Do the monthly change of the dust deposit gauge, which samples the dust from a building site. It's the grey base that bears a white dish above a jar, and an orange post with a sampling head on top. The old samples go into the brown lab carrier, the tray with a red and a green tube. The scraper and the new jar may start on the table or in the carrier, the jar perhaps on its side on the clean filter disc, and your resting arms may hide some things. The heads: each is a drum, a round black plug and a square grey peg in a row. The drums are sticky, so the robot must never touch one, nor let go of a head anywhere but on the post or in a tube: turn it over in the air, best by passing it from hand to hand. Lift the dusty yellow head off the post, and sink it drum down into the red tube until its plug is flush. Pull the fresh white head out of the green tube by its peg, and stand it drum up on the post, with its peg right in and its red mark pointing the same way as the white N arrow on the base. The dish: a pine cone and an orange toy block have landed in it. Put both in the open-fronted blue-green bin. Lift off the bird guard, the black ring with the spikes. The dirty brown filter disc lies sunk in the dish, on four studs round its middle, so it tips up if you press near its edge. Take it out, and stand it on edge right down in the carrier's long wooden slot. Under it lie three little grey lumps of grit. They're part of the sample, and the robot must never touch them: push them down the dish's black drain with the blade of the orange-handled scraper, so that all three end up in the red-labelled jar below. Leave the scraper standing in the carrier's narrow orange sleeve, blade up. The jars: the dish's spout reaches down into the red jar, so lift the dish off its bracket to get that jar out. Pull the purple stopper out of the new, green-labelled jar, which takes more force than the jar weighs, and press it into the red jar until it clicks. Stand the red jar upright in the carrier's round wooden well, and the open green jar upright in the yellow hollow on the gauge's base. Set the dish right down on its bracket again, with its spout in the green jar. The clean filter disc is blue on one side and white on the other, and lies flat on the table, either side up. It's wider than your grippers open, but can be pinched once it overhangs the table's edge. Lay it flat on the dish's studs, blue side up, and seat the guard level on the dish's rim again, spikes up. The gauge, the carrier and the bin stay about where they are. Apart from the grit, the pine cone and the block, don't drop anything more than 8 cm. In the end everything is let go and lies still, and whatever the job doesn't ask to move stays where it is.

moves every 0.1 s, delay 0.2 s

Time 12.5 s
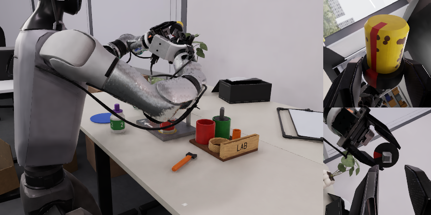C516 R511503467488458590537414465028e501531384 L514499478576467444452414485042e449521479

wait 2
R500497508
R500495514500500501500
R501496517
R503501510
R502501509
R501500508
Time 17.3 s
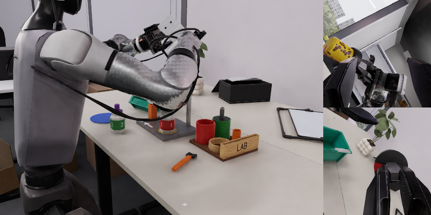C516 R520511468508512599571430503012e505522380 L506502483576467444452414485056e442521483

R512514486481507512490
R513516485481508512490
R513517484481508512490 L499497500
R513520483481509513490 L500498500
R513520482481509513490
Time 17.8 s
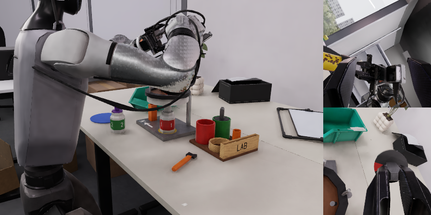C516 R523516463511541591583447514012e507514380 L506502484576466445451414486056e442521483

R513521481480509512490
R514521479480509512490
R514523477480509512490
R513524476481510512490
R512525474480510511490
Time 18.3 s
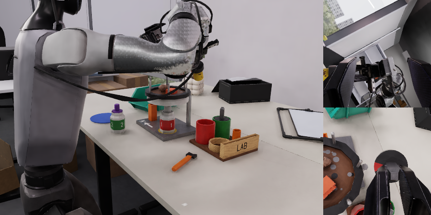C516 R526525456509567574593468518012e507507383 L506502484576466445451414486056e442520483

R511526472480510511490
R510527471481509510490 Le495499502
R511525472483508508490 Le494499502
R510520476486507506490
R509515479489506504490
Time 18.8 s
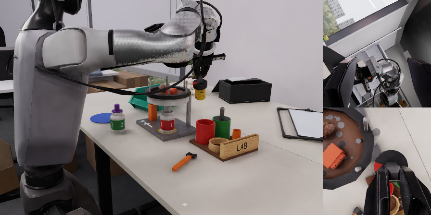C516 R528536445501585552598490514012e507503384 L506501484577467445452414484056e442520483

R508512482492505503490
R507510485493504502490
R508508488494504501490
R508507489495504500490
R507505490496503500490
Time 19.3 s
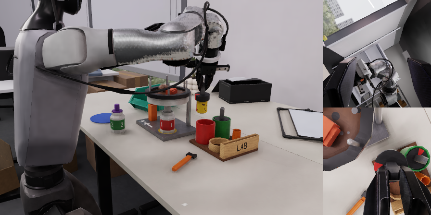C516 R529541439497591542599498510012e507502385 L506501484576466444451414486056e441520483

R506505491496503500490
R507506490495503500490
R507505491496503500490
R506502494497502499490
R506500497
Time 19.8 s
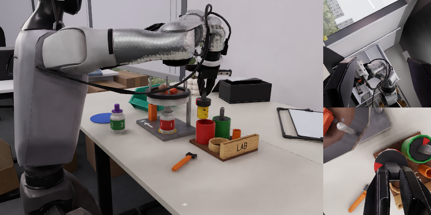C516 R529544435496593537600502508012e507502385 L506502484576466445451414485056e441520484

R506499497
R505499498
R505499498
R505499498
R503499499
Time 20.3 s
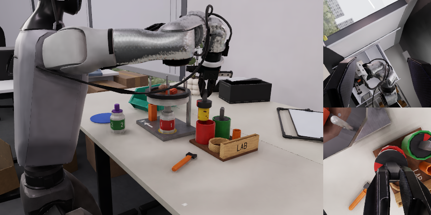C516 R530544435497593536600501507012e507502385 L506502484576466445451414485056e441520484

R502499499
hold
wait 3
R501502500499500501490
R502503501497500502490
R502506501497500502490
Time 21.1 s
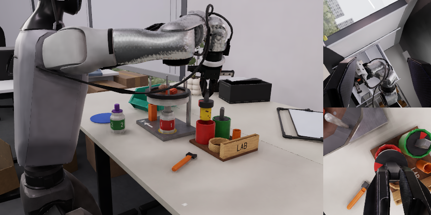C516 R531544435497594535600500507012e507502385 L506502484576466445451414485056e441520484

R502508500
R501507499
R500508500
R499509500
R499508500
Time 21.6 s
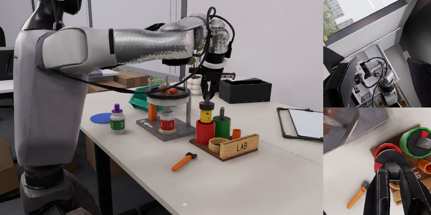C516 R531546435496594533600502507012e506503387 L506502484576466445451414485056e441520484

R499507501
R499507502
R498507502
R498507502
R498508501
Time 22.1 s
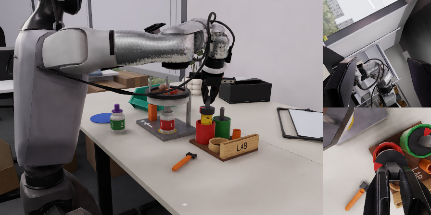C516 R531549434496595532600502506012e507505386 L506502484576466445451414485056e441520484

R498507501
R498507502
R498509501
R498509500
R498508500
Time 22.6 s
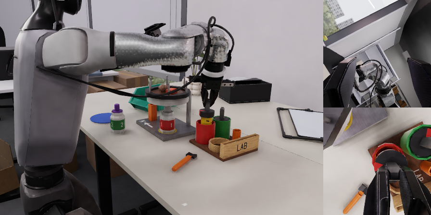C516 R531552435496594533600502507012e507506386 L506502484576466445451414485056e441520484

R498509500
R498508500
R498507501
R498506501
R498507500
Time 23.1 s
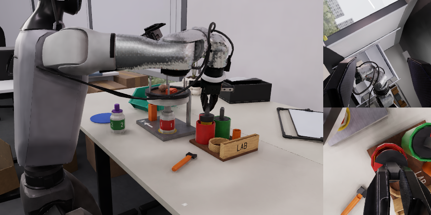C516 R531554435496594533600502507012e507508386 L506502484576466445451414485056e441520484

R498507501
R498507501
R498507500
R498508501
R499510500
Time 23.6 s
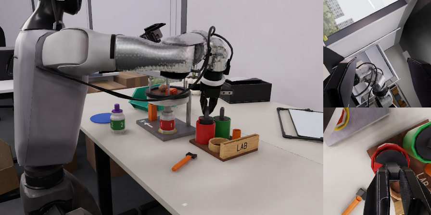C516 R531557435496594533600502507012e507509386 L506502484576466445451414485056e441520484

R499510500
R499506500
R498503500
R498502500
R499502500
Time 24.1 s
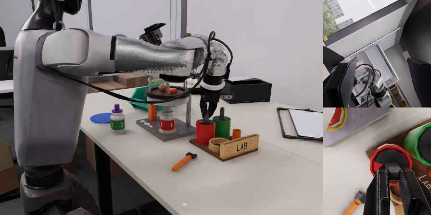C516 R531559435496594533600502507012e507511386 L506502484576466445451414485056e441520484

hold
hold
R498501500
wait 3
R500501500500500500516
R500501500500500500516
R500500500500500500513
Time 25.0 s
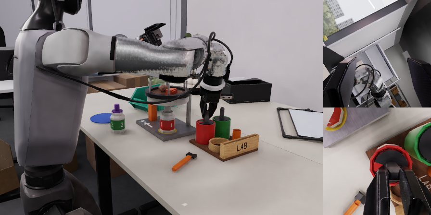C516 R531560435496594533600502507019e507511386 L506502484576466445451414485056e441520484

hold
hold
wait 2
R501485495
R502470490
R504468491502503499500
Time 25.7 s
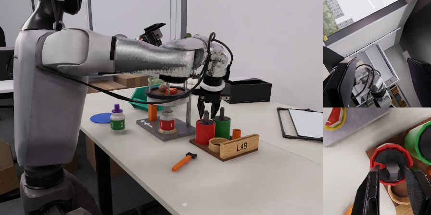C516 R532559434496594533600502506026e507510385 L506502484576466445451414485056e441520484

R505478494503505499500
R508488503507511498500
R512490510511515496500
R513495514513518497500
R512499513512516498500
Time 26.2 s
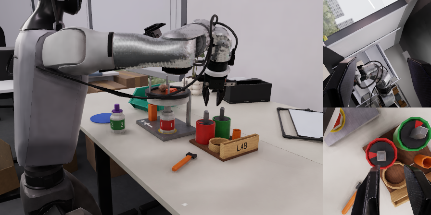C516 R535549433504592540600498495026e507507383 L506502484576466445451414485056e441520484

R509499511510513499500
R509500507507510499500
R508501505506508500500
R508503503505507500500
R508503503505506500500
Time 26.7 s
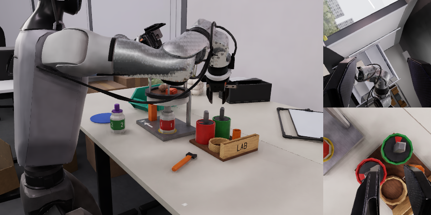C516 R540549437514586550597498476026e507512383 L506502484576466445451414485056e441520484

R508502503505506500500
R507502504505505500500
R504501503504503500500
R501500502
hold
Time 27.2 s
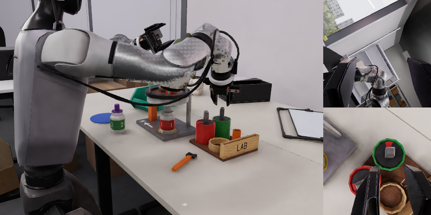C516 R543551437518582554594500467026e506515383 L506502484576466445451414485056e441520484

hold
hold
R501507506
R502512509
R504515509
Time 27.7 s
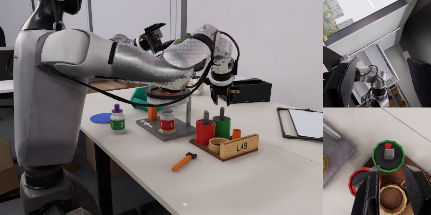C516 R542552439518582555595502467026e506516384 L506502484576466445451414485056e441520484

R504510504
R504509503
R503508503
R503509504
R503509504
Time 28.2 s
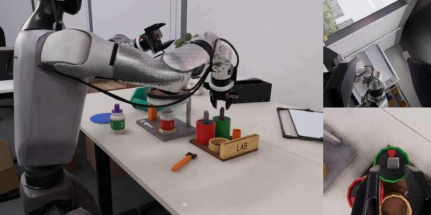C516 R543555442517581556594502467026e506517386 L506502484576466445451414485056e441520484

R503509504
R502509504
R502506502
R502503501
R502502499
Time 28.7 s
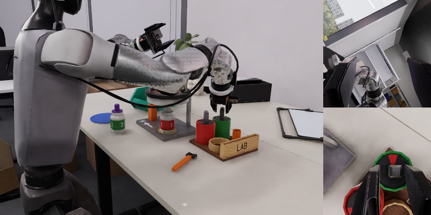C516 R544558444518581556594502467026e505518388 L506502484576466445451414485056e441520484

R501502499
hold
R500501500499499498474
R500500500499499499474
R500500501500500499485
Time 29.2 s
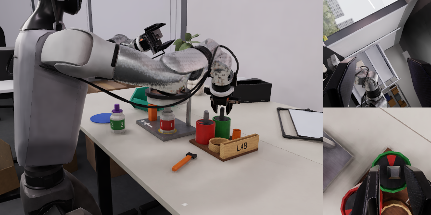C516 R544559443518582555594501467015e505518388 L506502484576466445451414485056e441520484

R500500500500500500489
R500500500500500500489
R499500500500500500489
hold
hold
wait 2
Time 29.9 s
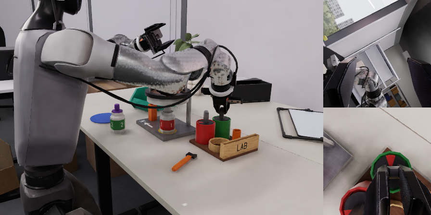C516 R544559443519582554594500467012e505518388 L506502484576466445451414485056e441520483

R500494500 L507501486505501501500
R500488500 L513503473510502502500
R500483500 L517500463513504501500
R500481501 L518498462514504501500
R500481501 L519499462514504501500
R500482501 L519500460515505501500
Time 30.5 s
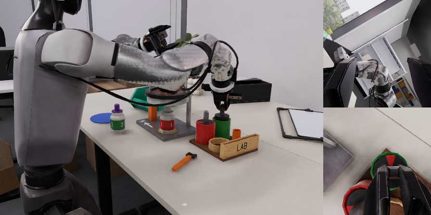C516 R545555443519582554594500467012e506516389 L512504473575477438454414476056e444522482

R500480499 L513500474510503501500
R500477499 L506500487505501501500
R499476499500498497490 L502500497
R498478500501495494490 L501498497
R496481501501490488490 L500498498
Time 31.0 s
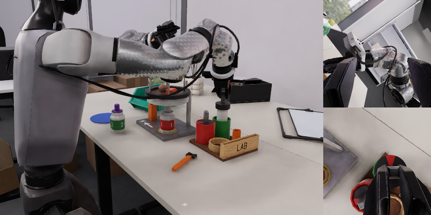C516 R545544443521581555595498468012e506511388 L516505464573487433455417466056e448523479

R494483504502486485490 L500498498
R493485506503484482490 L500498499
R493484507503484481490
R493483507503485480490
R494482506503485480490
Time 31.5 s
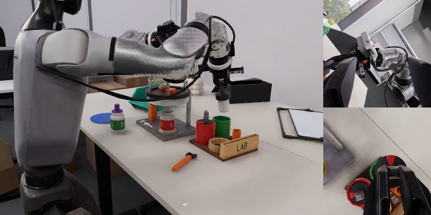C516 R542539444525575561597480485012e507511382 L516504463573487433454418467056e448523479

R494483505504486479490
R495482506504486479490
R494482507504487479490
R495480507504487479490
R495482506504487479490
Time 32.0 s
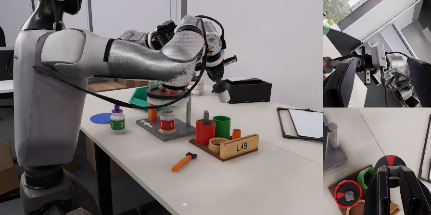C516 R540532446531565570589454503012e506512375 L516504463573486433454418467056e448523479

R495482505504487478490
R494482506504488478490
R494481506504488478490
R494482506504488478490
R495482505504489478490
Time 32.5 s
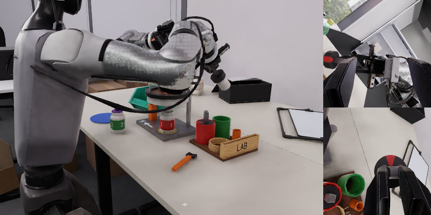C516 R536525448535550579567427517012e505512369 L516504463573486433454418467056e448523479

R495483505504489478490
R495483505504489478490
R494483505504489478490
R494483505504489477490
R494484505504489477490
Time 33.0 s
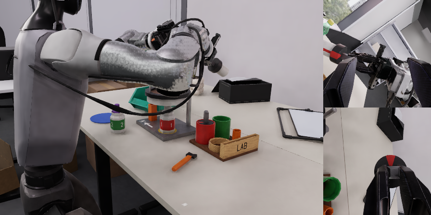C516 R533519450534536587538410522012e504512366 L516504463573486433454418467056e448523479

R494485504504489478490
R495486503503490478490
R496487503503490478490
R496488503503490478490
R495488503504490479490
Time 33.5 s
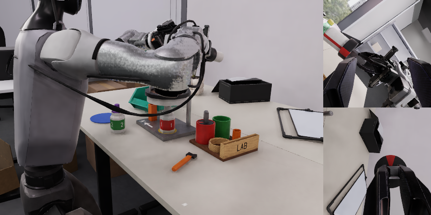C516 R529514452528523593506403522012e504512364 L516504463573486433454418467056e448523479

R495488502504491478490
R495488503504491478490
R496489502504491478490
R496489502504491478490
R496490502504491478490
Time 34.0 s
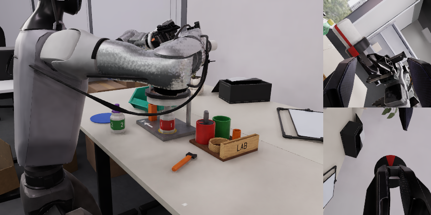C516 R526510454518510598469406516012e504511364 L516504463573486433454418467056e448523479

R496491502504491478490
R496492502504492479490
R496493502503492479490
R496493502504492478490
R496493502504492478490
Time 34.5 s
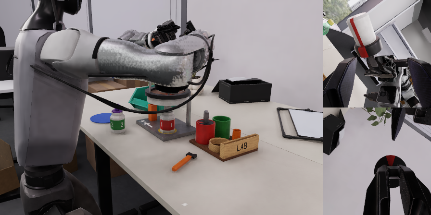C516 R523508455507503600442419507012e504510365 L516504463573486433454418467056e448523479

R497495502504492478490
R497494501504492478490
R499496500503495486490
R501496500502498494490
R503496500
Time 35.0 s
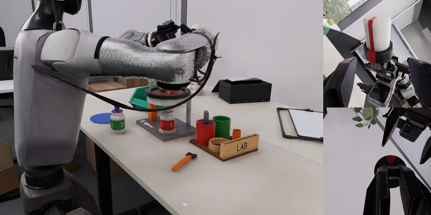C516 R520507456494499600420441495012e505510366 L516504463573486433454418467056e448523479

R503495500
R503495499
R502495499
R502496499
R502496500
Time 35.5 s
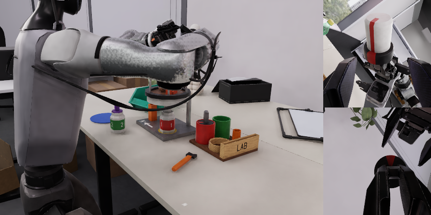C516 R520507456494499600419441494012e505510367 L516504463573486433454418467056e448523479

R502497500
R501498500
hold
hold
hold
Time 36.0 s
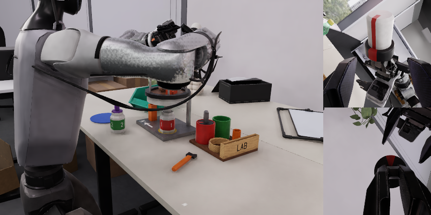C516 R521506456494497600419441494012e505510367 L516504463573486433454418467056e448523479

hold
L507498495
L512497490
L515499489500499501500
L510502494
L509501495
L508500494500499501500
L508500493
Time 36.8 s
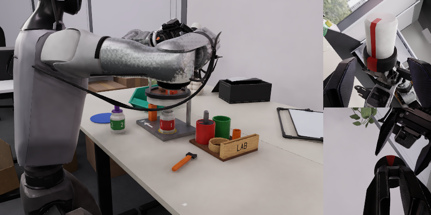C516 R521506456494497600419441494012e505510367 L521503460573486433454418467056e451522477

L507500495
L506498494500499500500
L507499494e508502493
L506500494
L503500498
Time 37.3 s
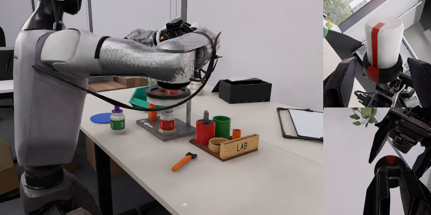C516 R521506456494497600419441494012e505510367 L524502457574486434455417467056e453522476

hold
L500501500501500501460
L500501499501500501460
L500501499500500501460
L500501499500500500460
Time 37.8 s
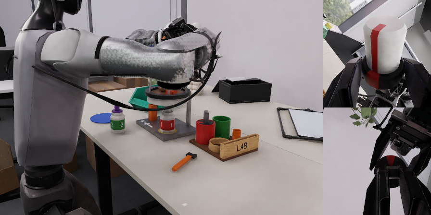C516 R521506456494497600419441494012e505510367 L525502457575487435455417466041e455523474

L500500499500500500460
L500501499500500500460
hold
hold
hold
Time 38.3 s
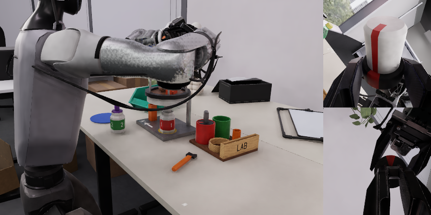C516 R521506456494497600419441494012e505510367 L525502457575487435456417466041e455523474

hold
R500500500500500500516
R500500500500500500516
R500500500500500500513
L500497502
L500497502
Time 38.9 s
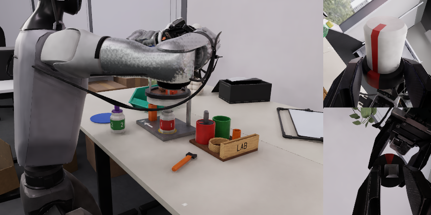C516 R521506456495497600419441494026e505510367 L525503456575488434456417466041e455523474

L500497502
L500498502
R500501485
R501502470
R500501470
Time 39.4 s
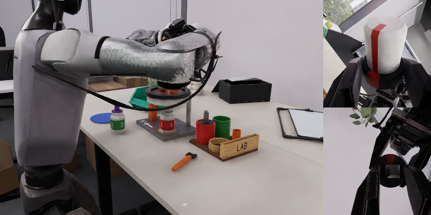C516 R521506455495497600419442494026e504509365 L525503456574487434456417466041e454523475

R498502484500502507500 L489503509507498498490
R500505494499505513500 L477507518514495497490
R501505497499505511500 L479507515513496497490
R504506497499506513495 L478507514514497497490
R506509496498509517495 L476508519516497497490
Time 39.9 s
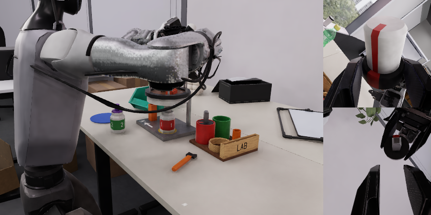C516 R522507447500498600425434499026e501508358 L520505462577493437456423455041e450524477

R505507497499507514500 L480509517513497498490
R504506497499507515500 L483512513514498498490
R505508496499508517500 L482518515516499498490
R505511494498510521500 L480526521521497498490
R504510494499511522500 L481530517521499497490
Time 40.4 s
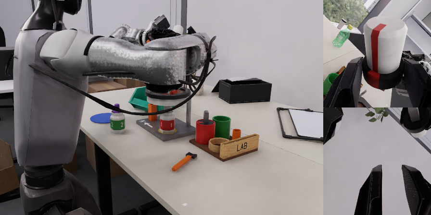C516 R524511445512502599443418509022e500509356 L510509470580504440455438436041e440525482

R503509493499510522500 L483535512521500496490
R502509493499509523500 L483537510522500495490
R502506495499506516500 L489524506515500496490
R501507495500506515500 L490523504515499495490
R500508494499507516500 L489529503515499494490
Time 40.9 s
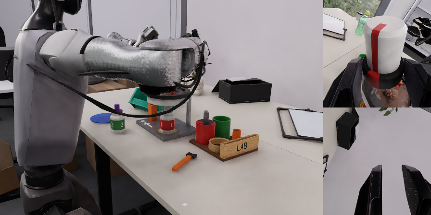C516 R526513443523508597470406515022e498509353 L503523475580516442452460422041e428528484

R500508494499506515500 L489529503514499495490
R499507494500506515500 L490526502515499494490
R499508493500506516500 L489529501516499493490
R499508494499505515500 L489530501515499495490
R498507494499505516500 L489530500515499493490
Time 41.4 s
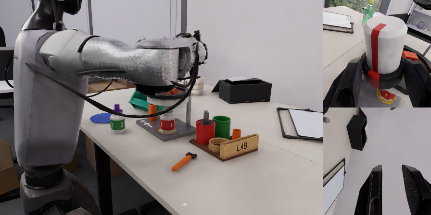C516 R525515441529513595490402517022e497508352 L499536475581521446450477416041e421533481

R497509493499505517500 L488532500516499493490
R497508493499505516500 L488532500514499494490
R496509493500505518500 L494517501509499496490
R495509492500506520500 L498506502504499498490
R494511491500506523500 L498504503
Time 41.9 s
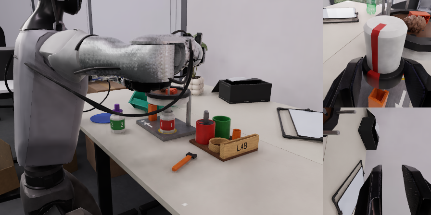C516 R524517438532521593516403516022e495506349 L495548474583524450449499414041e415538478

R492511491500506524500 L498504503
R491511491499506525500 L498503503
R490511491499506525500 L498503503
R490512492499505525500 L498502503
R490513493499505525500 L499501502
